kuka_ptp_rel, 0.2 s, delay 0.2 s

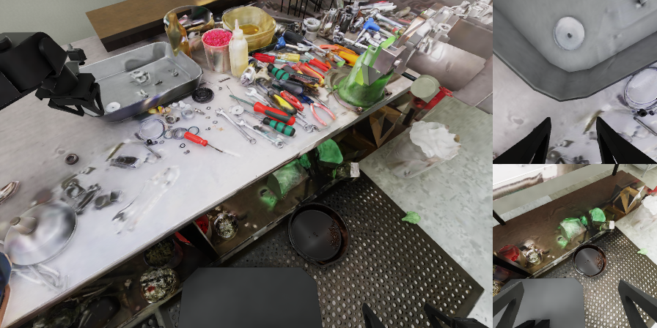R joints 74 2 -5 -138 -6 1 14, 182 -224 78, 77 -1 -63, -1 -100 0, 99. L joints 56 -54 -67 75 76 21 -76, 603 410 85, 8 1 -100, 4 -100 -1, 47. Torso joints 20. Base. Camera 216 25 499, 49 -1 -87, 0 -100 1

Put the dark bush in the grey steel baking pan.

R: GRIP(99.1)
L: PTP_REL {A1 -3.08, A2 -5.38, A3 0.04, A4 2.17, A5 1.55, A6 -5.26, A7 2.33}
L: GRIP(46.6)
SET_base({forward 0.0, left 0.0, turn_left 0.10})
